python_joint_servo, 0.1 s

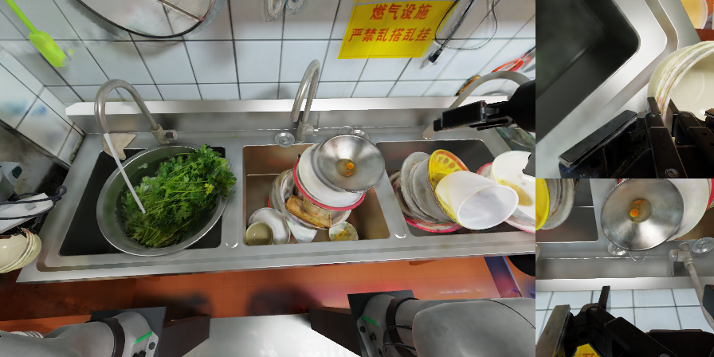R joints -1 -64 -8 -159 -4 127 -5, 353 -404 634, 51 2 -86, -1 100 1, 88. L joints -14 -10 53 -154 44 140 -49, 277 637 328, -21 24 -95, -75 59 31, 11. Camera 74 -3 937, 50 -6 -87, -6 -100 3
right.servo_j([-0.015, -1.115, -0.131, -2.774, -0.065, 2.208, -0.081])
right.gripper.move(0.088)
left.servo_j([-0.246, -0.181, 0.930, -2.695, 0.768, 2.436, -0.848])
left.gripper.move(0.011)

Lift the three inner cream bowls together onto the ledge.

left.servo_j([-0.249, -0.168, 0.930, -2.681, 0.746, 2.437, -0.833])
left.gripper.move(0.000)
